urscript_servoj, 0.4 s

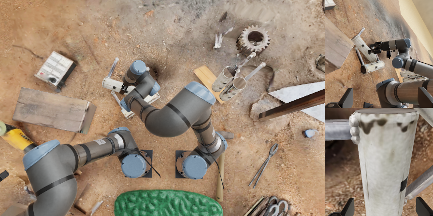R joints -44 -120 -111 -22 109 -202, 477 266 69, -3 42 -91, -94 30 17, 87. L joints 30 -116 -51 -164 72 106, -14 602 478, 69 -56 -47, 4 -61 79, 88. Camera 80 3 1257, 21 1 -98, 2 -100 -1
servoj([-0.7751, -2.0967, -1.9334, -0.3787, 1.8977, -3.5246]) # right
rq_move(3) # right
servoj([0.5297, -2.0279, -0.8848, -2.8545, 1.2565, 1.8523]) # left
rq_move(0) # left

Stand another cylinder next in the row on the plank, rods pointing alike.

servoj([-0.7620, -2.1453, -1.9260, -0.3315, 1.8940, -3.5116]) # right
rq_move(1) # right
